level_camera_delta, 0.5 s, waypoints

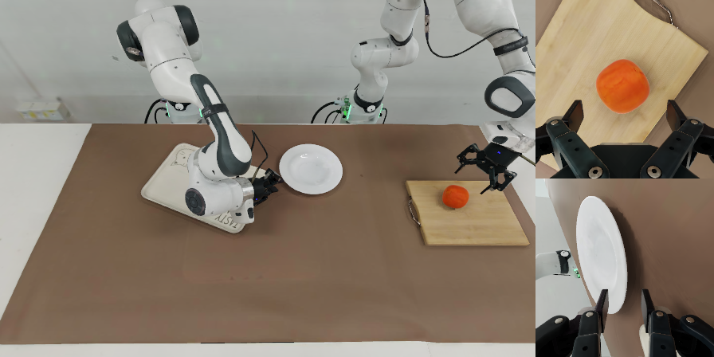R 43 825 566, 61 57 55, -45 82 -36, 36. L 637 768 540, -19 98 -11, -56 -2 83, 87. Camera 887, 1 81 58, 100 -1 0

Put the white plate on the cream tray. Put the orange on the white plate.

R514501499501499495501 L503504498497501501500
